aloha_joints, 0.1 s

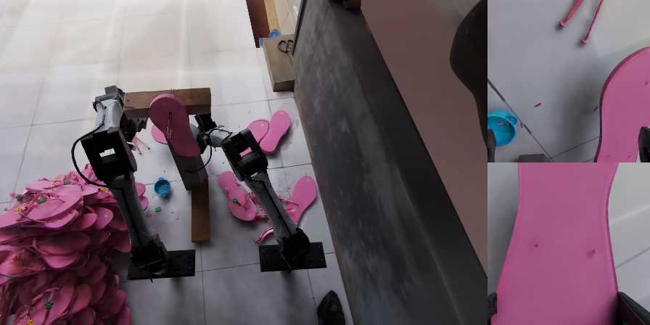R joints 29 157 112 -9 -23 -29, 505 145 93, 28 60 -74, 91 -41 1, 73. L joints 16 143 121 -63 2 -53, 486 346 190, 10 0 -99, 93 -36 10, 98. Camera -112 -48 1089, 46 -3 -89, -6 -100 0
[0.282, 2.491, 2.120, -1.099, 0.028, -0.926, 1.00, 0.504, 2.733, 1.957, -0.164, -0.403, -0.512, 0.74]

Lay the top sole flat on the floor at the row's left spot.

[0.225, 2.621, 2.250, -1.189, 0.008, -1.130, 1.00, 0.519, 2.815, 2.131, -0.327, -0.546, -0.669, 0.40]
